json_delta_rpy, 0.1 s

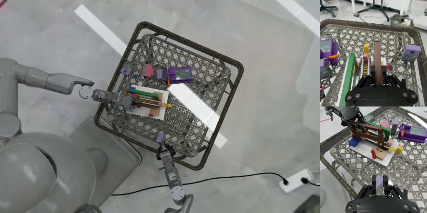R 389 -232 184, 39 76 -52, 89 -45 2, 13. L 440 -12 144, 53 -78 -34, -83 -56 -1, 13. Camera 414 -191 1491, 7 7 -99, 71 -70 0

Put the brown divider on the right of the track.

{"right": {"grip": 0.20}, "left": {"position": {"x": -0.4, "y": -0.1, "z": -0.7}, "rotation": {"roll": 0.0, "pitch": 0.1, "yaw": 0.2}, "grip": 0.00}}
